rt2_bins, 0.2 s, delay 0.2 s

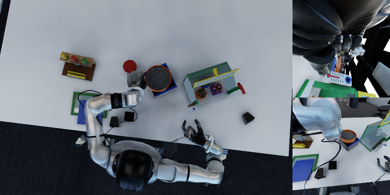R 219 -207 62, 95 29 7, 29 -96 3, 38, tips -14 -71 135, -14 -123 132, 0 -81 80, 14 -82 76, 29 -85 72. L 354 34 93, 12 -31 -94, 93 37 0, 14, tips -5 78 131, -8 105 129, -1 80 80, 14 84 74, 31 84 74. Camera 85 -33 1461, 14 3 -99, 20 -98 0

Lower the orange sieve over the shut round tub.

0 128 128 128 128 128 128 143 128 128 128 128 128 128 128 128 128 128 128 128 128 128 128 133 163 133 129 129 144 255 128 128 128 128 128 128 128 128 128 128 128 128 128 128 128
